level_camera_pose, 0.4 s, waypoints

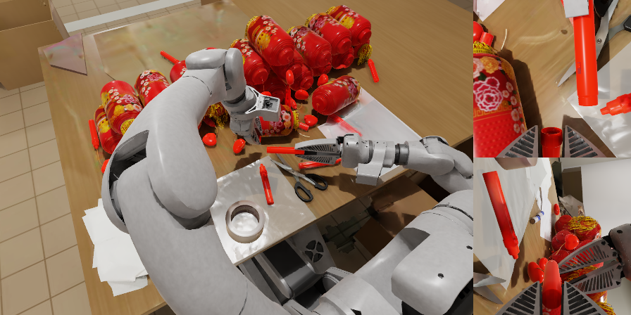R 181 651 495, -96 20 21, -18 -98 12, 20. L 62 664 553, 28 93 23, -20 29 -93, 23. Camera 749, 0 81 58, 100 0 0
R545663374404520521482402512020 L515666388528593523480529407023

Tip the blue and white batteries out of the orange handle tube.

R545663377405520523483402514000 L515666388528593523480529407000
